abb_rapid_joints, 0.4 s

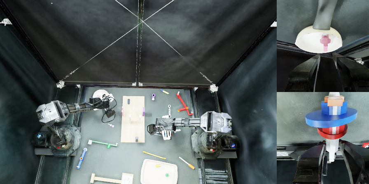R joints -12 9 27 -6 82 -9, 69 -242 74, 1 -51 -86, 100 1 1, 22. L joints 31 8 31 40 61 62, 282 259 78, 46 32 -83, -58 81 0, 24. Camera -218 11 1249, 43 -1 -90, 2 -100 2
T_ROB_R: MoveAbsJ [-11.9,9.5,27.2,-5.7,82.0,-8.9], vmax, fine, tool0;
T_ROB_R: g_MoveTo 22.0;
T_ROB_L: MoveAbsJ [31.0,8.2,30.8,40.5,60.9,61.7], vmax, fine, tool0;
T_ROB_L: g_MoveTo 23.5;

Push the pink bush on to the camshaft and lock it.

T_ROB_R: MoveAbsJ [-13.1,8.4,15.4,-4.9,92.3,-10.8], vmax, fine, tool0;
T_ROB_R: g_MoveTo 0.0;
T_ROB_L: g_MoveTo 24.3;
